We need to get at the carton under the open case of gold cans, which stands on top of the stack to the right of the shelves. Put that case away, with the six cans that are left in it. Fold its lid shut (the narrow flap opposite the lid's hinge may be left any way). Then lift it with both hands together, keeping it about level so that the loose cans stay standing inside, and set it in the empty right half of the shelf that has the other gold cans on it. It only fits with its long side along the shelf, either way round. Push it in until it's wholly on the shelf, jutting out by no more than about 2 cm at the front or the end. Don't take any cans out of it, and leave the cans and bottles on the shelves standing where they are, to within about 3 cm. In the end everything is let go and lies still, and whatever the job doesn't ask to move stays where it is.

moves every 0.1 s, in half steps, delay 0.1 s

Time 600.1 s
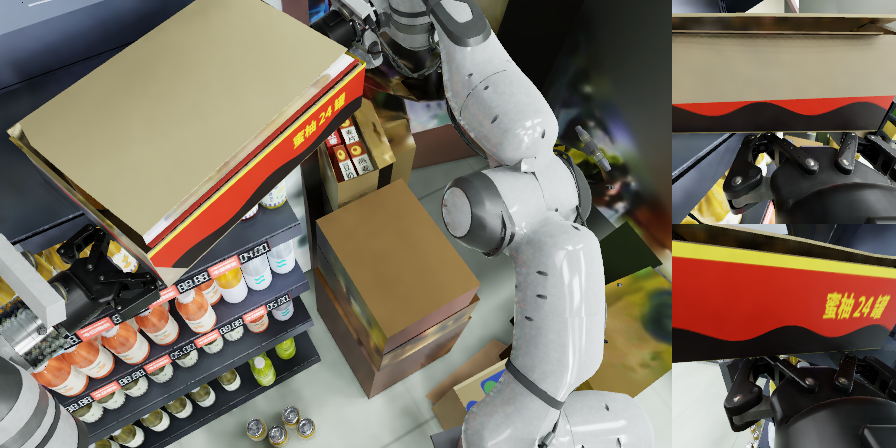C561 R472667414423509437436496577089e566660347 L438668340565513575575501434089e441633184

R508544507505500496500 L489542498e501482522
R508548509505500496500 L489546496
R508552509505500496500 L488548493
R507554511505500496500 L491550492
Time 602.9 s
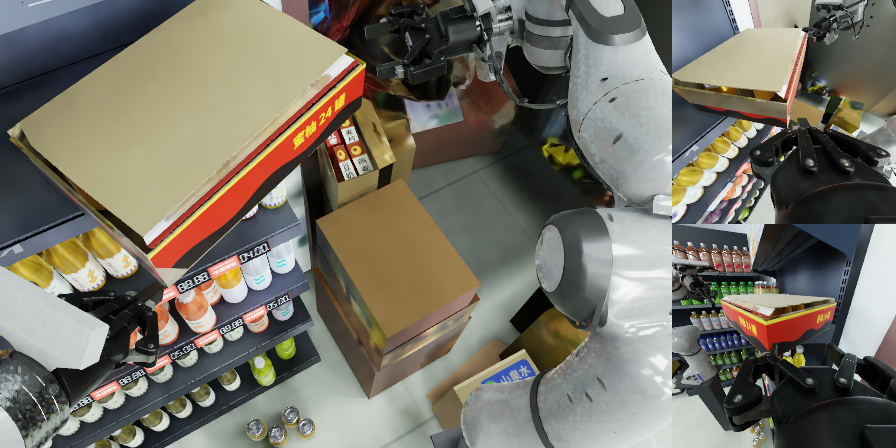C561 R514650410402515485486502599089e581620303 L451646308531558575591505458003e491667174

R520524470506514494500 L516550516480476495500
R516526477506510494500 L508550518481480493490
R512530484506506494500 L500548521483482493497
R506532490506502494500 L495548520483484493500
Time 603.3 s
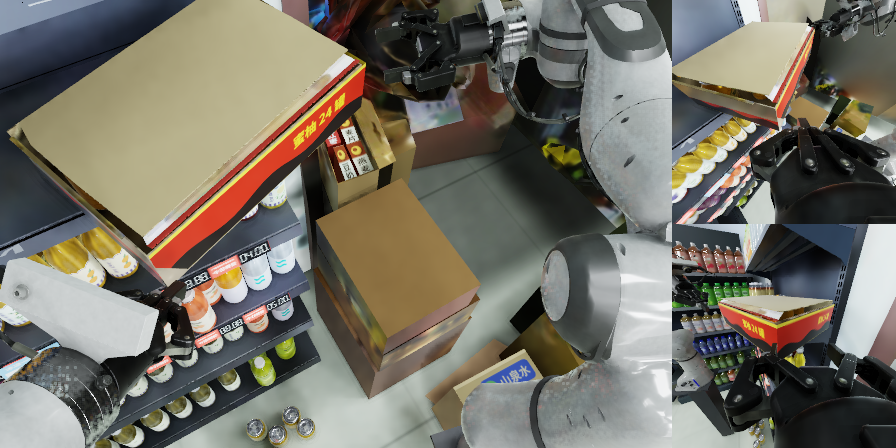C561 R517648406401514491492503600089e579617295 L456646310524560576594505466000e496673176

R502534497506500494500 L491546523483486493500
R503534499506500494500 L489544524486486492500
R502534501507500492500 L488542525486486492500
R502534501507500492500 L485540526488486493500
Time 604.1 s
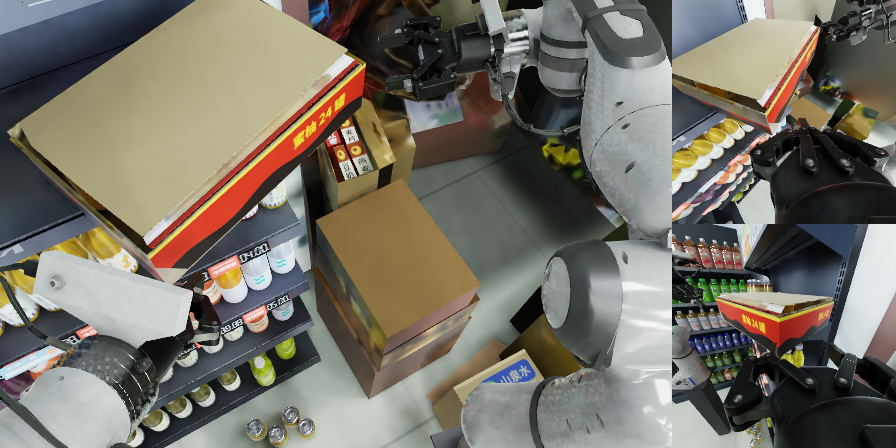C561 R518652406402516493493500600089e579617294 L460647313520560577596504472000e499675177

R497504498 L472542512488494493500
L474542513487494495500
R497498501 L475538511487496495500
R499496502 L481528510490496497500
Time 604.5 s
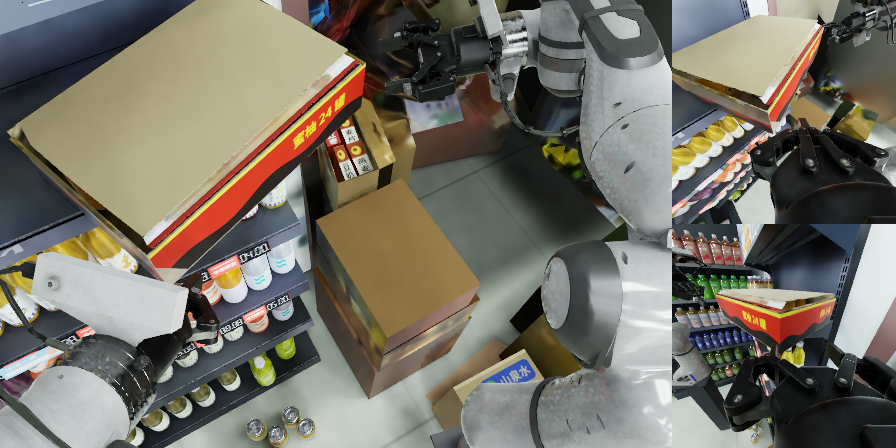C561 R517653405402518492492500600089e579617294 L459650313520562576597501474000e499675177

R499496502 L485516505493498500500
R501496503 L492506502
hold
L503494499
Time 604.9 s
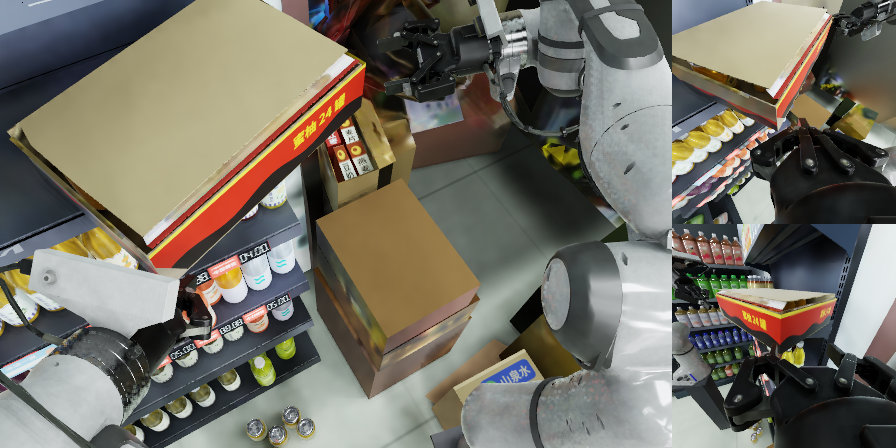C561 R517652405402518492492500600089e579617294 L456653314519564574597500475000e498673178

L505492499
L505492499
L503494499
hold
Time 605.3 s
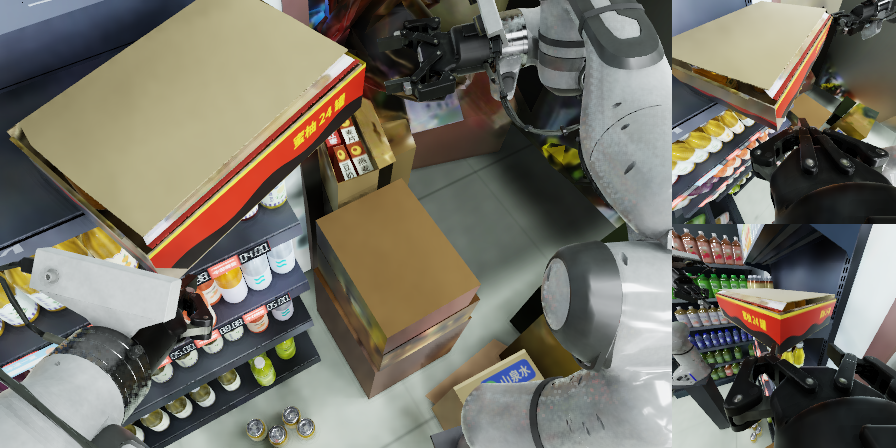C561 R517652405402518492492499600089e579617294 L457652314519564574597501475000e498672177

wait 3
R486502492
R473502482
R455502470
R441500459497500501500
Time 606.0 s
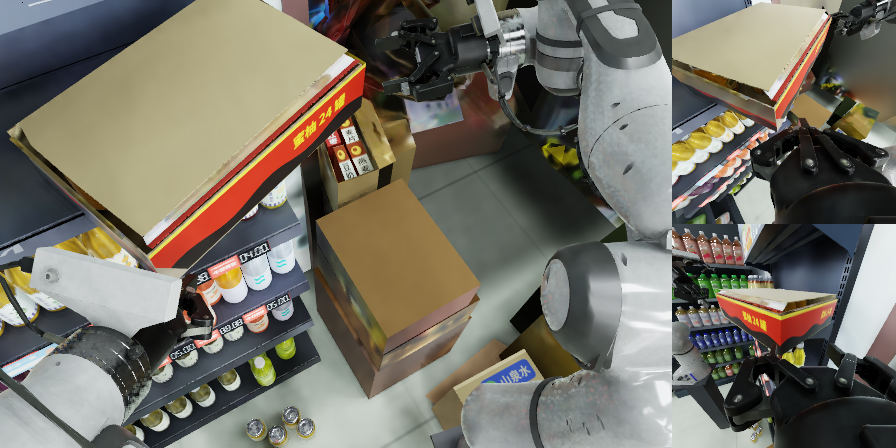C561 R515652405402518491491500600089e578617293 L457652314519564574597501475000e498672178

R435500449 L510502515504490498500
R433498443 L520502530508482498500e512530500
R439496446498504503500 L527502545514474496500e518542501
R445494452498504503500 L535502552519472495500
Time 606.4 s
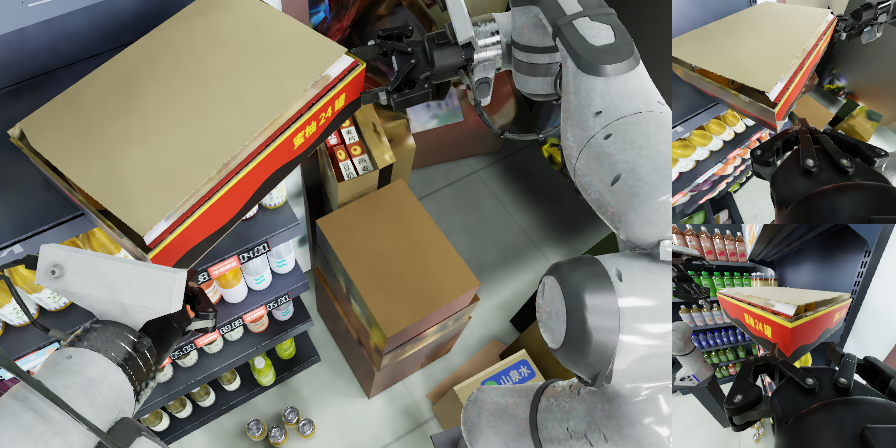C561 R505653399403520488488500599089e576616290 L458652318513564576598501482000e499673178

R456494463499506506500 L521504540516478496500
R464494475499506506500 L502508529514486496500
R472496481499506506500 L486506517511492497500e504514498
R477496487499506506500 L478504515509494496500e498500496
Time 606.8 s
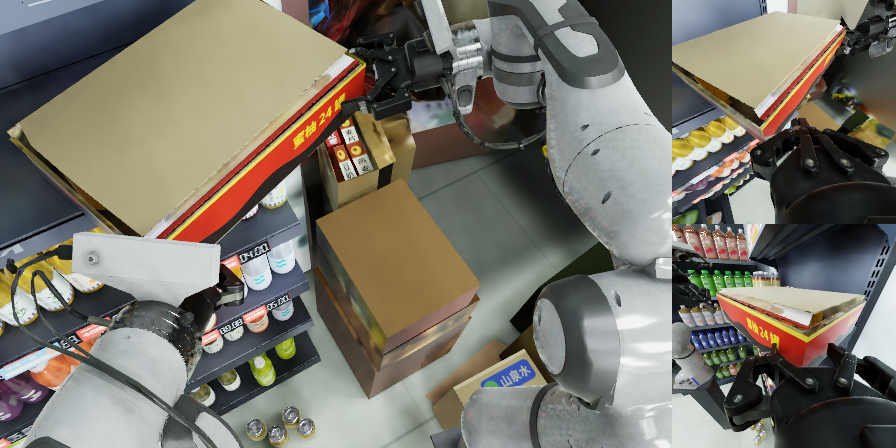C561 R499653395403521488488500599089e575615286 L461652324507560580600502490000e500675179

R475496488498508508500 L476506514507498495500
R470496487498508508500 L479508513505500496500
R467496486498508508500 L480508511503504495500
R465496485499508506500 L480506507503506495500
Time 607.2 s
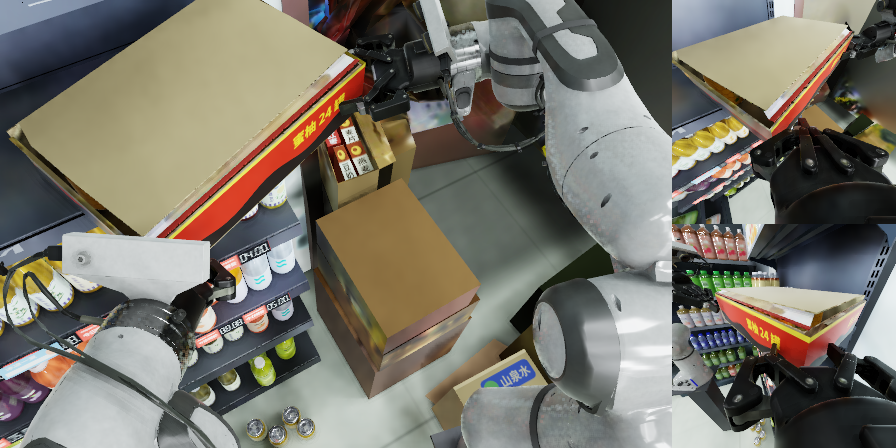C561 R499653395403520489489500599089e575615286 L458652326505559581600501493000e500673179

R463496484499508506500 L476504505504508498500
R462496483499508506500 L476504502505508499500e475476488
R458496481497510505500 L470504504504510500500e471472486
R456498480497510505500 L464506502503510499500
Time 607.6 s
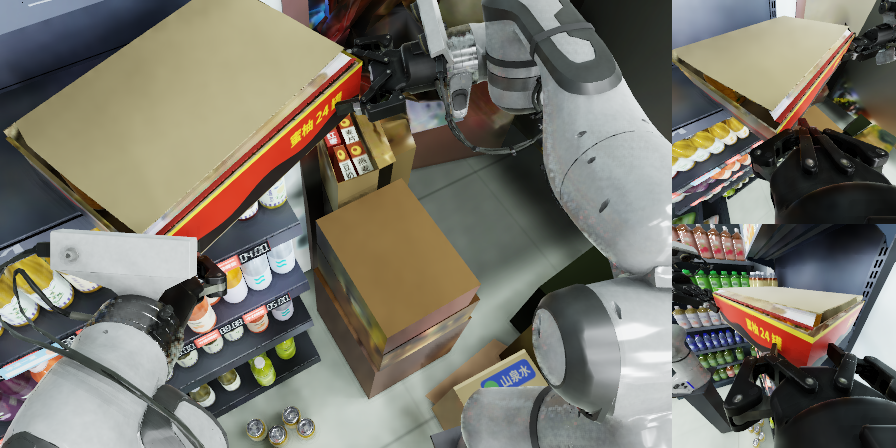C561 R497652395402520491491500600089e574615284 L456651326507558581600500492000e499670179

R455498479497512505500 L454508504502512501500
R451498477499512506500 L444508505502512501500
R449498476499514506500 L431510508502514501500
R448500475497516505500 L424512512502516501500
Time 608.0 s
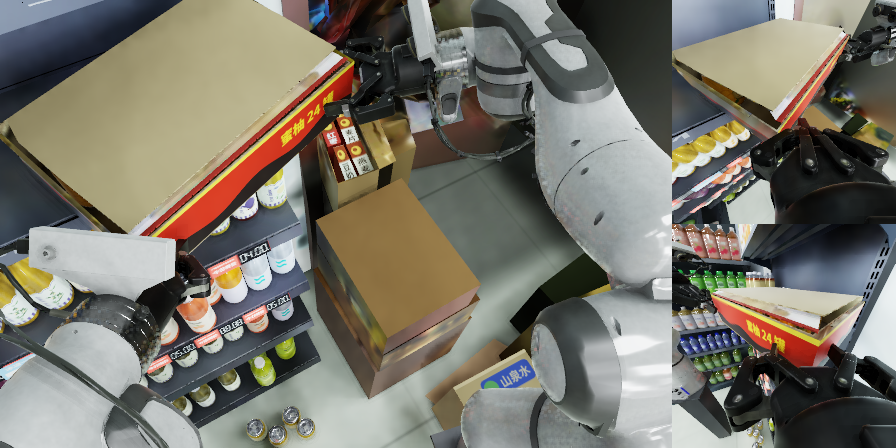C561 R493652394402520495495500600089e573615281 L451651326511558581599499487000e495665179

R445502475497520505500 L416512514501518503500
R444502473497520505500 L411510518501518503500
R443502472497520505500 L406508522501520503500
R442504469498520503500 L406504527501520503500
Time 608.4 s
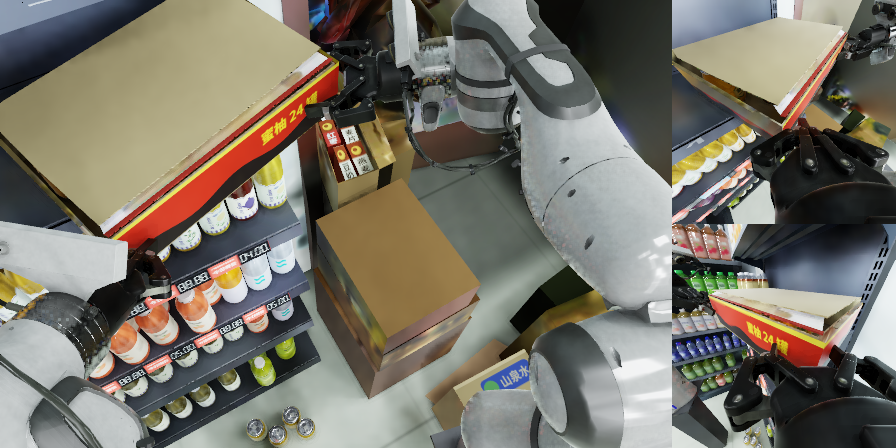C561 R486651394402519503503499600089e571615276 L440652327517558580598499480000e490655181

R440506468498520503500 L405502528501520503500
R440506468498520503500 L406502531501520503500
R440508468498518503500 L407500534502522501500
R440508468497518505500 L407500537502522501500
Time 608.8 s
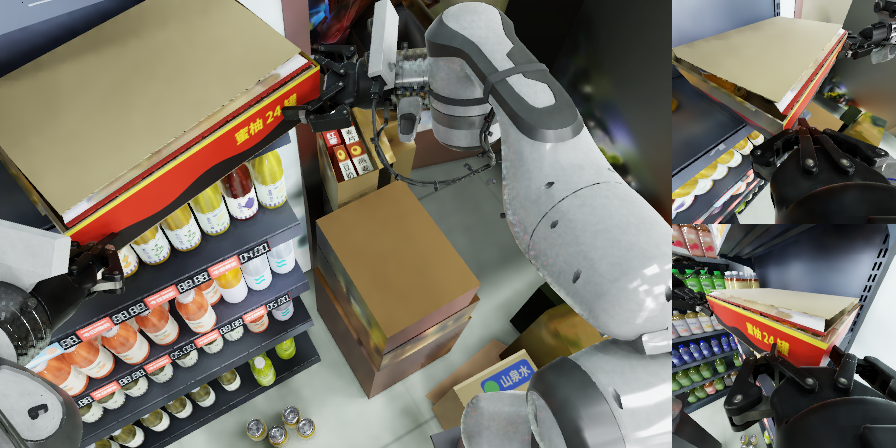C561 R479651393403519513513499599089e570615271 L427653330523558578596499472000e482643186

R441508471497518505500 L411498539502522501500
R444510473497516505500 L417500535499522502500
R456512472496512502500 L439498530499518502500
R463512476496510502500 L449496524502518501500
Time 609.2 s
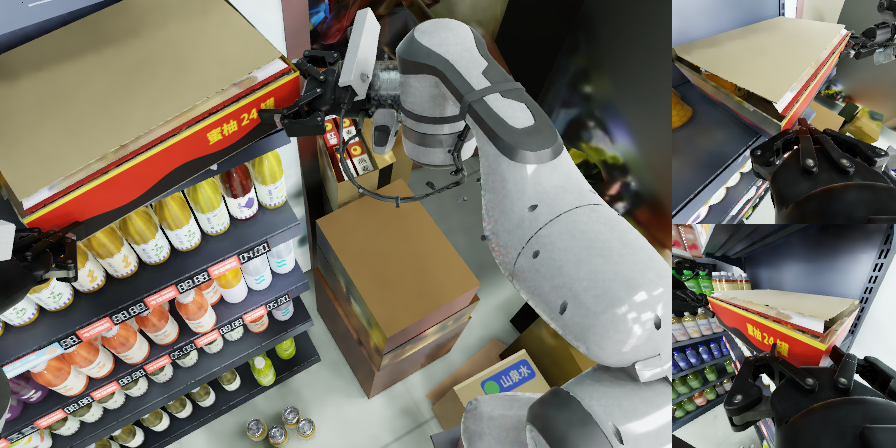C561 R472651391404519520520499598089e569615267 L415653335529558576594499465000e472632192

R467512481496510502500 L459494520502516501500
R470512485497510505500 L463494516502516501500
R472512488497508505500 L468494512502514501500
R476512489498506503500 L477494508503512502500
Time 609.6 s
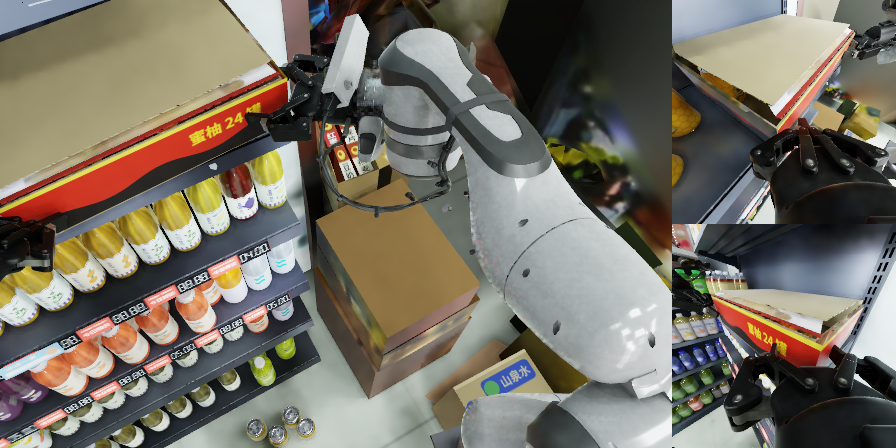C561 R468651390405519524524499597089e568616265 L409653338532559575592499461000e466627197

R479512492498506503500 L483492506504512500500
R479510492498506503500 L484492504504512500500
R478510494498506503500 L484492504504512500500
R478510494498506503500 L483492506504510500500
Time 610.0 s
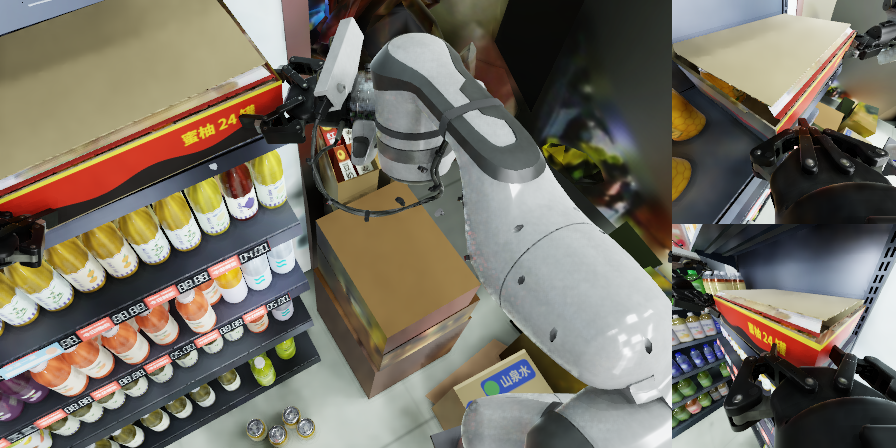C561 R467651389405519525525499597089e568616264 L406653339534558574591499459000e463625200

R477510496498508503500 L483492506504510500500
R481510496498506503500 L487494502504510500500
R483510497498504503500 L493494500504510500500
R487510499498504503500 L498492496504508500500
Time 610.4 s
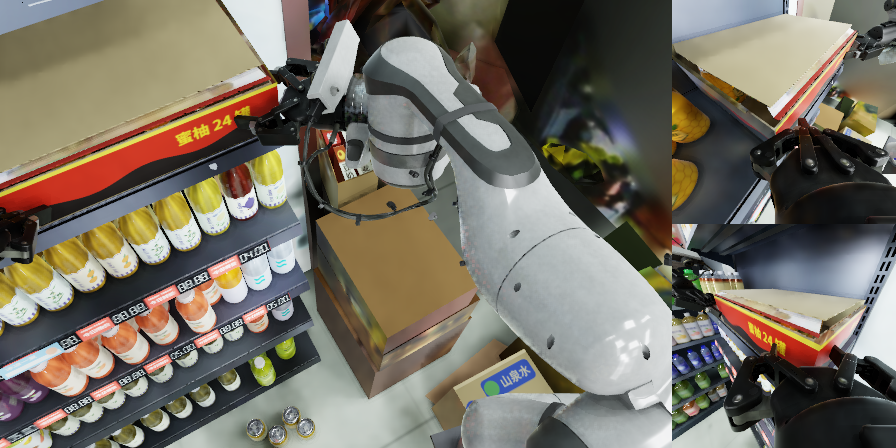C561 R465651389406519527527499596089e567616264 L404653341535558573591499458000e461623202

R487510499 L500492496504508500500
R488510500 L500492496504506500500
R489510498 L500492496504506500500
R489510498 L500492496504506500500
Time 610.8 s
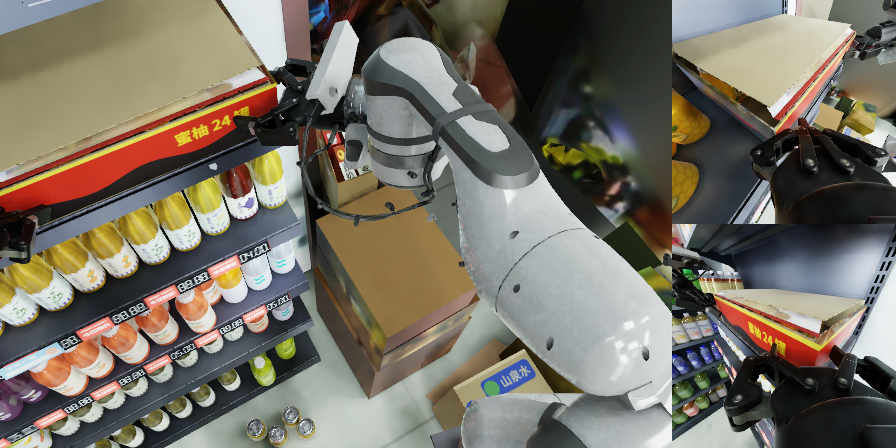C561 R465651389406519527527499596089e567616264 L404653341536558573590499457000e460623203

R489510498 L500492496
R489510498 L501492498
R489510498 L501494498
R489510498 L501496498
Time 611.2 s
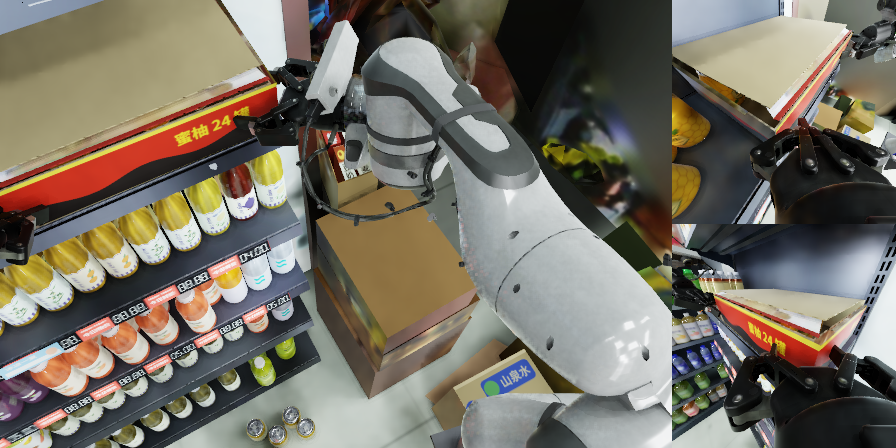C561 R465651389406519527527499596089e567616264 L404653340537558573589500455000e459623203

R489510498
R489510498
R489510498
R489510498
R489510498
R489510498
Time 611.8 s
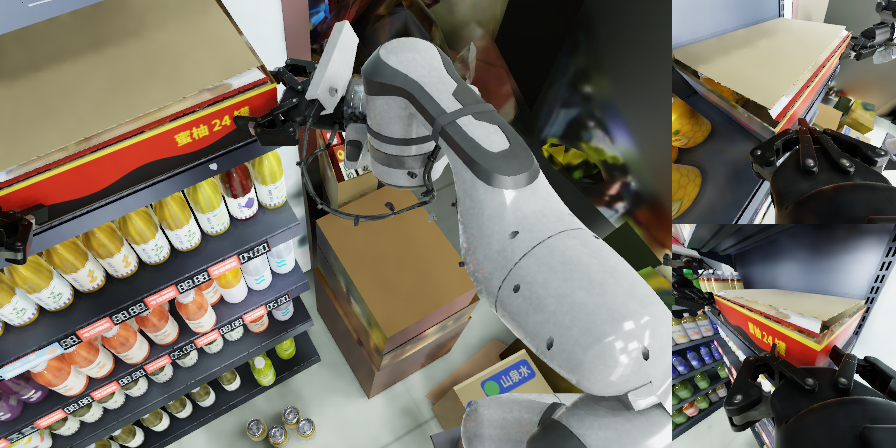C561 R465651389406519527527499596089e567616263 L404652340537557573589500455000e460623202

R489510498
R489510498
R503508495 L506500482
R519506490 L511498465
R545504482 L515496446499498502514
R570500475 L519496430499498502510
R593496466 L521500424499498502527
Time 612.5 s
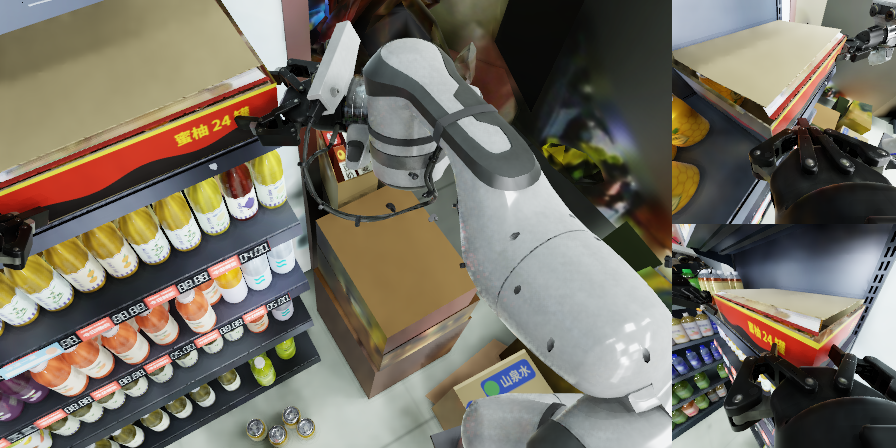C561 R468651389406519528528499596089e568616262 L405651337538556573589500454011e462624200

R597494459 L520504426496496502518
R580498458 L515510442495496504517
R569500457 L514512448494496503532
R559504458 L511512453494496503524
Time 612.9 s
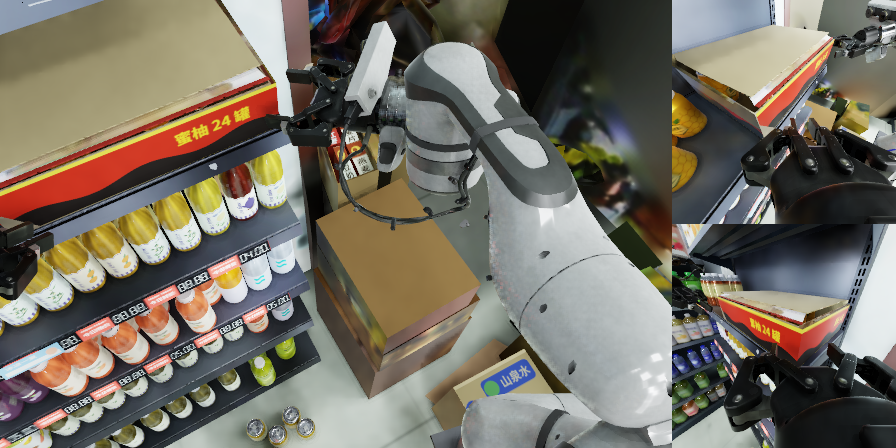C561 R479649387406518529529499596089e569617255 L408649329539555574588501453031e466628195

R554504462 L509512457492496502523
R541506468 L508512458492494502535
R529506473 L507512460493494500527
R518508476 L506512462493494500518
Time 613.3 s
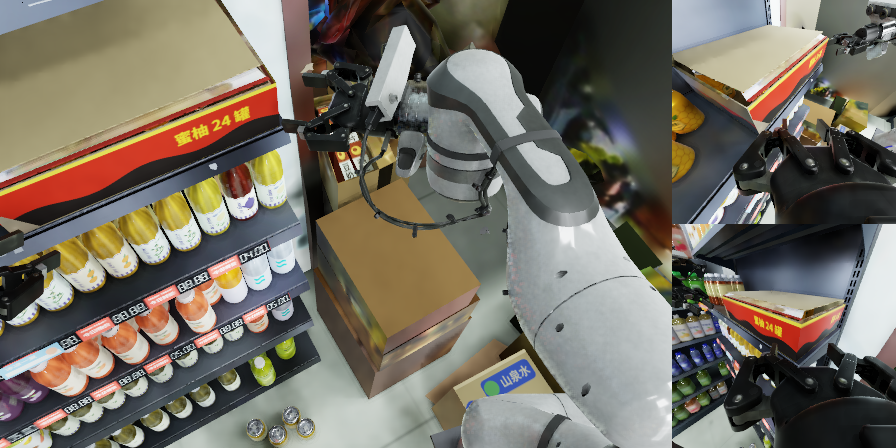C561 R484649385406518529530499596089e570618251 L409648324539555574588501453065e469631193

R514508480 L504514465493494500510
R513508482 L505514468492494502515
R513508482 L505514468492494502514
R512506486 L505514468490494501511
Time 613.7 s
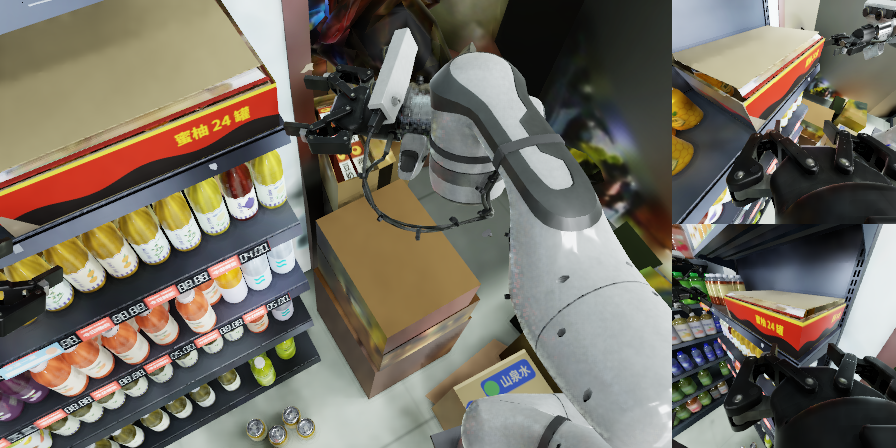C561 R485649383406518528529499596089e570619250 L410648321539554574588502453086e470633191

R510502490 L502514473491494499500
R507500495 L500514479491494499500
L500514484493494500500
L498516487492494502500
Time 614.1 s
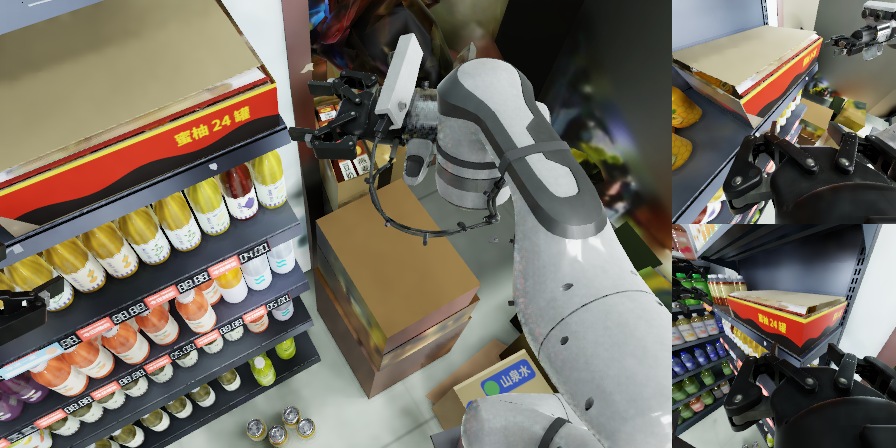C561 R486650382406518528529500596089e570619249 L410648320539554574588501453089e472634190

L498514487492494502500
L498514487492494502500
L499510490493494500500
L500506493496496500500
